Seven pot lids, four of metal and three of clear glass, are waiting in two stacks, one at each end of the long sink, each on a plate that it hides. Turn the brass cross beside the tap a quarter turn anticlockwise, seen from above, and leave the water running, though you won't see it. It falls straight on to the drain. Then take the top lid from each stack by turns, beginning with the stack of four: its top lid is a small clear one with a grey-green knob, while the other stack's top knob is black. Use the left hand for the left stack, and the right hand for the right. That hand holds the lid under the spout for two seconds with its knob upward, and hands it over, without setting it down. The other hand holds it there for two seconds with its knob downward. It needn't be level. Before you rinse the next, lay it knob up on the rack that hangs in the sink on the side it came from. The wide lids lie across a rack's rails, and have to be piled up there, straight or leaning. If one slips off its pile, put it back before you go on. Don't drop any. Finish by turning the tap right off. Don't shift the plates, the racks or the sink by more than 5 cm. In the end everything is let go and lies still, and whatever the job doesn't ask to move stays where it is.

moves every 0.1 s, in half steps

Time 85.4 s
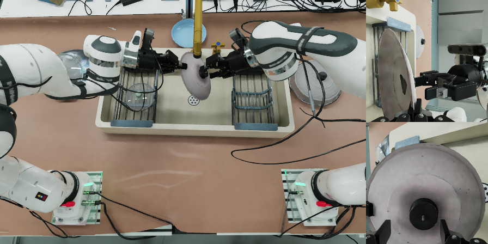C572 R516689366423564501564577500067e624591281 L499680368595530499530405502004e390595282

R510510507 L514482489
R506510505 L509484495
R505510503 L504490500
R504510500 L500494504
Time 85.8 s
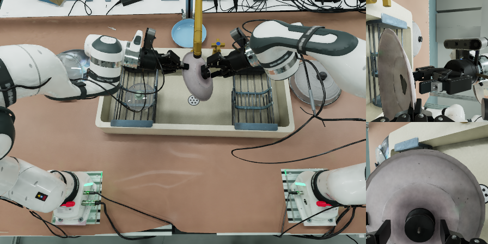C572 R517690367424564501565576500067e624591281 L500678367596529498529404500004e390594281

R503510499 L500500504
R519492498 L500502504
R534474498 L498502504
R552458498 L498502504
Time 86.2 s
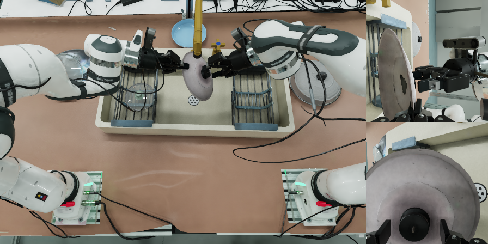C572 R519690367424565500565576499067e625591280 L500678367596529498529404500004e389594281

R563442497 L498502504
R570432491 L477492492499506506496
R573430486 L455480479500512513496
R572432483 L434466467500518518496
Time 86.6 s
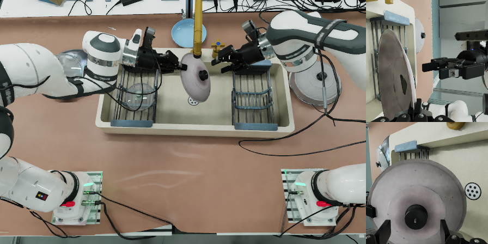C572 R528682369424565499565576499067e628590274 L497678366594533493533406498004e388594280

R570434482 L422452459501520521496
R570436482 L419446451502522523496
R569438484 L422448445503522526496
R551454486 L427452439505526527496
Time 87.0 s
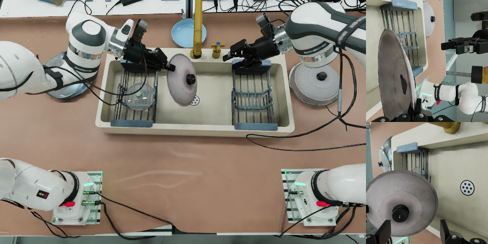C572 R537674368424565499565576499067e630588267 L486671360587545481544411491004e384592273

R533468487 L433454435506528529496
R515482487 L445454434510532531496
R506490487 L456454439511532532496
R505490489 L474456443513534533496
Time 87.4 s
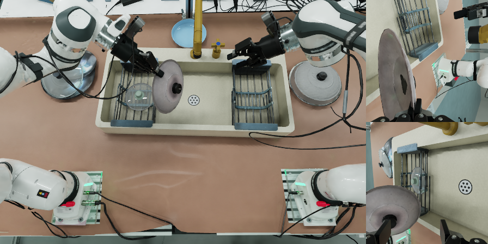C572 R539673368424565500565576499067e631588264 L476666350574560470556420478004e382590266

R504488491 L485460447514534531496
R504488491 L505466447517534530496
R503490493 L519472449519536531496
R503494495 L533478449521536530496
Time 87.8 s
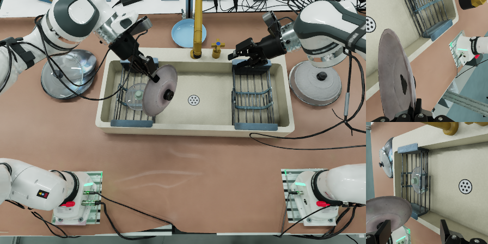C572 R540672367424565500565576500067e631588262 L474662342555575463563434460004e382590263

R502498496 L543480452522536528496
R500500500 L552484456525536527496
L558488461525538527496
R496500503 L566494467526538525496
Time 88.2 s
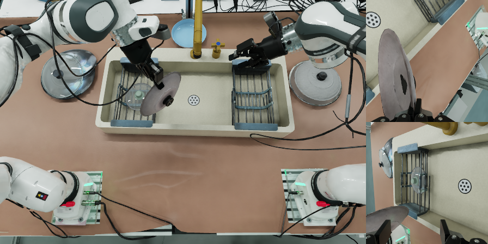C572 R540671366424566501566576500067e631588261 L479660334535587466564451440004e384590263

R496500503 L575500471525538523496
R495500502 L584506478526538521496
R495500502 L589512480527538522496
R495500502 L592514484528538520496
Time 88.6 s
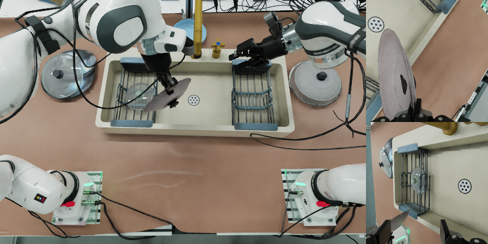C572 R540671366424566501566576500067e631588261 L487661330517595476556470423004e389591266

R495500502 L597516486529538518496
R496500503 L600520490530536516496
R496500503 L601522492532536513496
R496500505 L601526497532536511496
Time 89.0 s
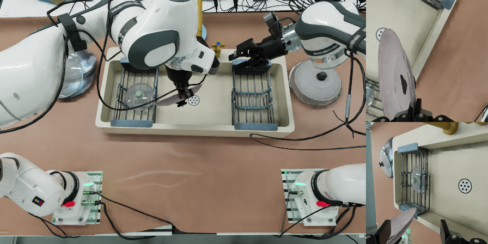C572 R540671366424565500565576500067e631588261 L497664328502600491543491410004e395593270

R496500503 L598530500535538510496
R496500505 L591534503536538508496
R497500505 L589536504537536506496
R497500505 L578538508535536505496
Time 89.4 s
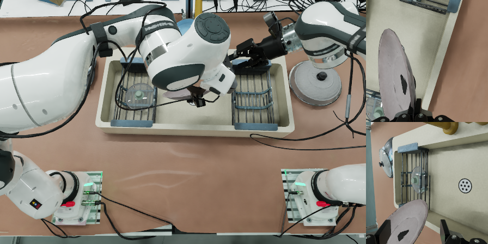C572 R540671366424565500565576500067e631588261 L506669330496599511526512404004e401595273

R497500505 L568540510536536504496
R497500505 L555544515537538502496
R496500503 L542548518539538501496
R496500503 L519554520539538501496
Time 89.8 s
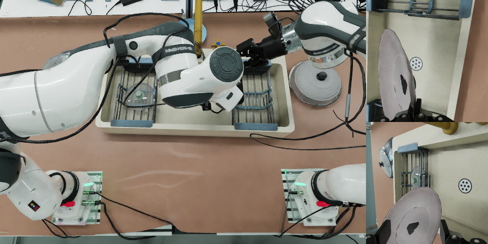C572 R540671366424565500565576500067e631588261 L513674336497595532510532406004e404596274

L502556523539540501496
L480552524538536498496
L464542520535532497496
L454530518530526497496
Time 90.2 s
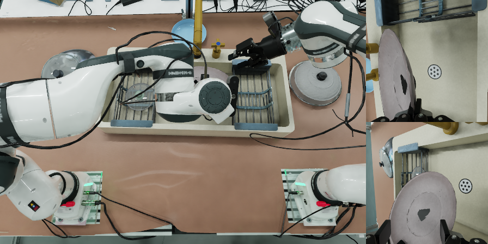C572 R540671366424565500565576500067e631588262 L513682342503587549495549413004e402595272

L460514505521518497496
L464508501517514497496
L470504499513514495496
L474506499512512494496
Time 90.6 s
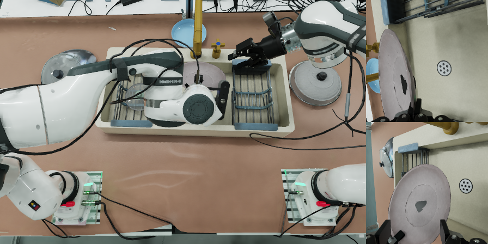C572 R540671366424565500565576499067e631588262 L508684345506583556489556418004e398593268

L476508500509512495496
L477508498509510495496
L482508496509510495496
L483506494509510495496
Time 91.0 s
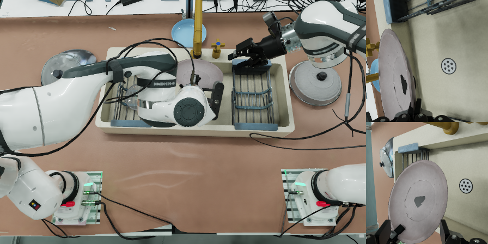C572 R540671366424565500565576499067e631588262 L505686347508581559487559420004e396593267

L483506494509510495496
L486502491506508496496
L490500489504506495496
L495498487503504495496
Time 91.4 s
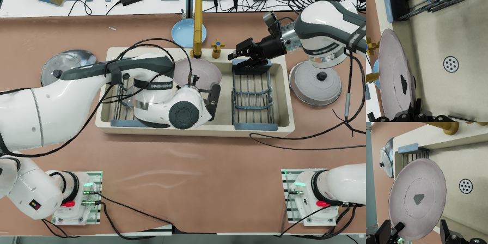C572 R540671366424565500565576499067e631588262 L503687348509579560486561422004e395592266

L498496486503504495496
L501496485502504496496
L501498485502506496496
L498498486
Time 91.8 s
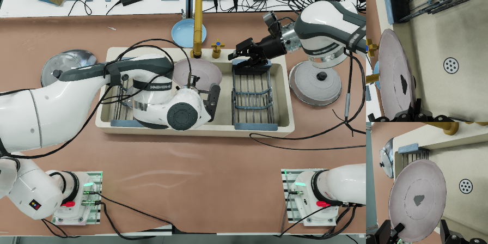C572 R540671366424565500565576499067e631588262 L504686347511579560486561422004e394592265

L496498489
L496498494
hold
hold
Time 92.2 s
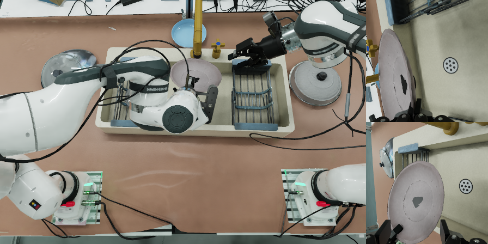C572 R540671366424565500565576499067e631588262 L503686346512578561485562423004e393592264

L504502500
L504502500
L504502500
L504502500
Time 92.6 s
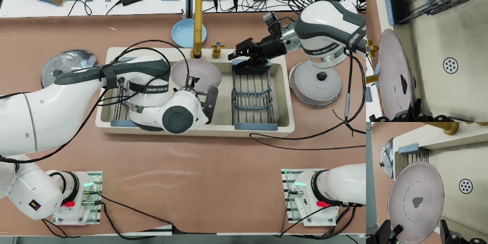C572 R540671366424565500565576500067e631588262 L503686346512578561485562423004e393591264

L504502502
L504502502
L504502502
L504502502
L504502502
L504502502
L504502502
L504502502
L504502502
L504502502
L504500502
L504498502
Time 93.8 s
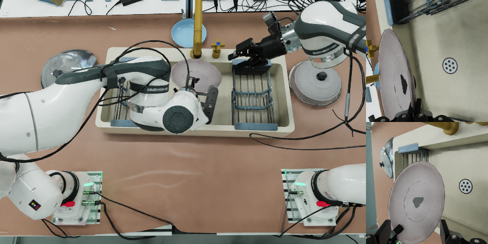C572 R540671366424565500565576500067e631588262 L503686346512579561485562423004e393592264

L504498502
hold
hold
hold
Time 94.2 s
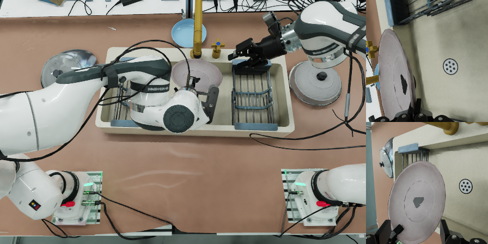C572 R540671366424565500565576500067e631588262 L503686346512579561485562423004e394592264

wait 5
L521488483490492502496
L542478467481486502496
L559468450468478503496
L571464438461476504496
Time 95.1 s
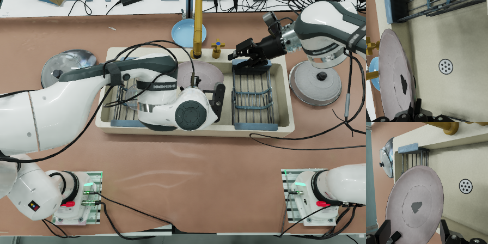C572 R540671366424565500565576500067e631588262 L507682342506583556492556418004e396593266

L563464441454474503496
L552464445451474501496
L536468453450472498496
L521466457448472498496
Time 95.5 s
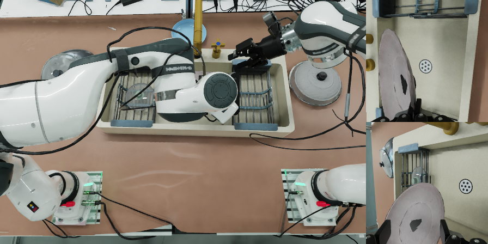C572 R540671366424565500565576500067e631588262 L512676335497592538507538408004e402595271

L505466461449472496496
L493464463449472491496
L480462473451472488496
L467462480451470486496
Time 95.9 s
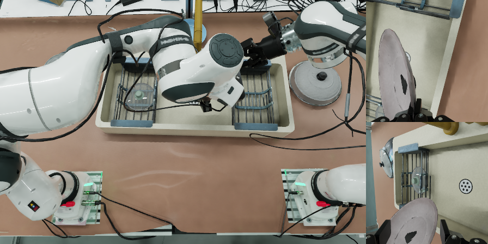C572 R540671366424565500565576500067e631588262 L510671330495599516524516404004e403596274

L453464487454470485496
L446462488455470483496
L436462490458470480496
L429460491459470479496
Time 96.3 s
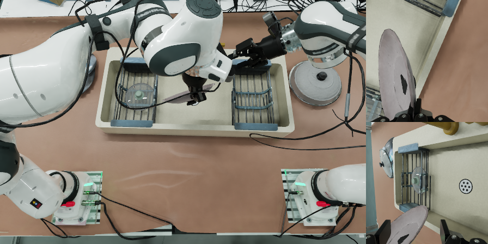C572 R540671366424565500565576500067e631588262 L504666330501600494541494409004e400595275

L423464495462470478496
L418470496463468476496
L416478500464468474496
L418482501465466470496
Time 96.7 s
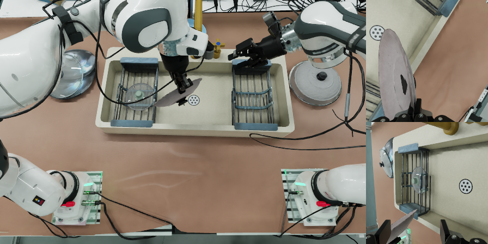C572 R540671366424565500565576500067e631588262 L494662332513596476555473421004e394593273

L420488504468466469496
L423490508469466468496
L430494511472464467496
L438494515472464465496
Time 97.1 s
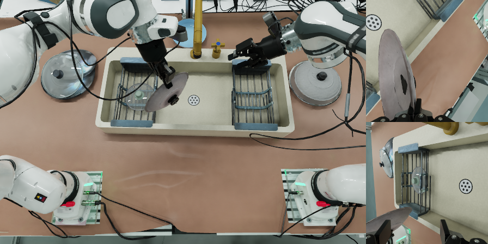C572 R540671366424565500565576500067e631588262 L483661336530589465564454438004e388591269

L449498520476462462496
L457502526477462460496
L468506531479460459496
L476510537482458458496
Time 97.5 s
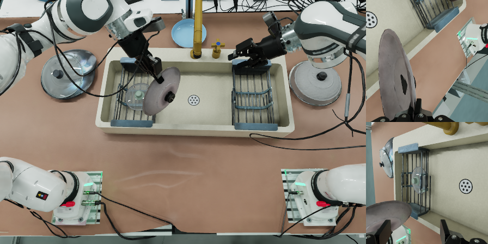C572 R540671366424565500565576500067e631588262 L477661342549578460565437457004e384591268

L489514541485458457496
L498518546487456458496
L510522549489456457496
L520524551491456458496
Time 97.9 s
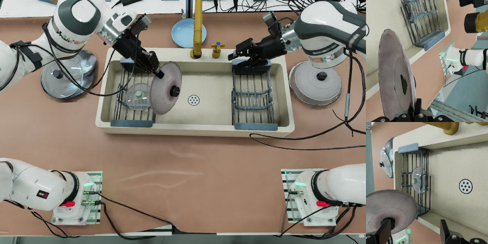C572 R540671366424565500565576500067e631588261 L478665349569564465559423476004e383591268

L533530556493456459496
L542534562493456459496
L550540563495458460496
L557544562497460463496
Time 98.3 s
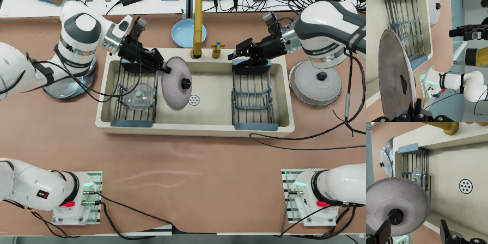C572 R540671366424565500565576500067e631588261 L485669357585547478547412491004e384591271

L560544555498464471496
L557538547500470476496
L547530540500474480496
L527516533502480486496
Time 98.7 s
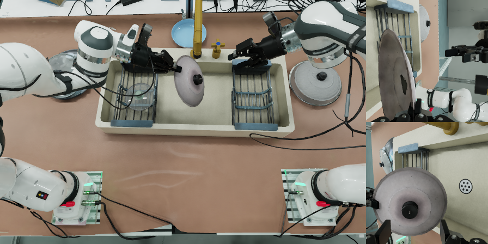C572 R540671366424565500565576500067e631588261 L494675361592537487537407498004e387593277

L520512532503482488496
L516506532503482488496
L518504533505484489496
L518506528504484491496
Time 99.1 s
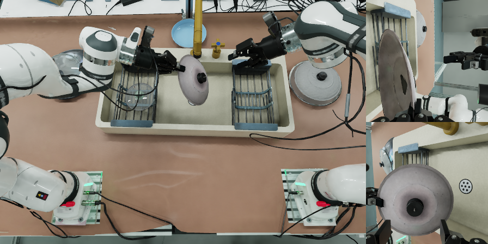C572 R540671366424565500565576500067e631588261 L497676363594534490534406500004e388593279

L518508528503486493496
L517508530503486493496
L516506532504486491496
L514506531504484491496
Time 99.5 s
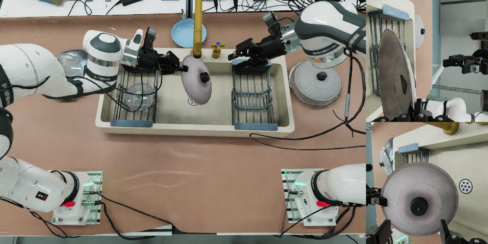C572 R540671366424565500565576500067e631588261 L500677364595531492531405501004e389594280

L509506528505486494496
L503504526504488495496
L500500524504490497496
L498496523504490497496
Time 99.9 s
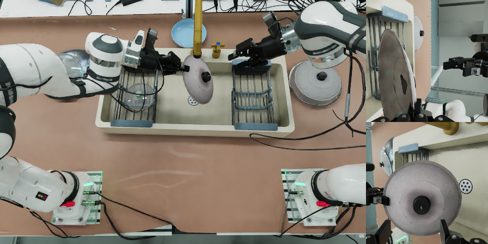C572 R540671366424565500565576500067e631588261 L501678365595530493531405501004e390594281

L498496523504490497496
L496498522504490497496
L497500516504492497496
L498500510504494497496
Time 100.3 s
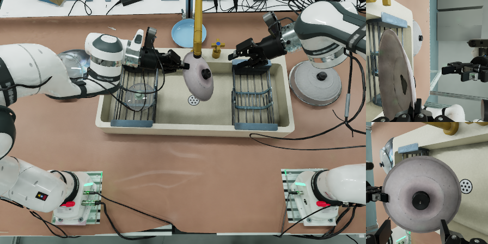C572 R540671366424565500565576500067e631588261 L501678367595530497530404501004e390595281

L498502504
L496502500
L495502497
L495502497
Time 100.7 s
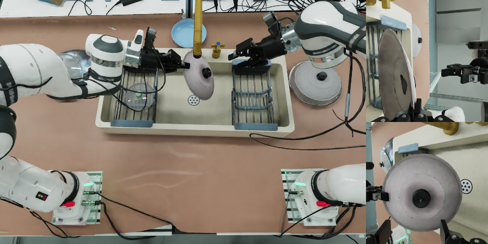C572 R540671366424565500565576500067e631588261 L501678368596529498529404500004e390595282

L495500497
L495500496
L495500496
L498500495
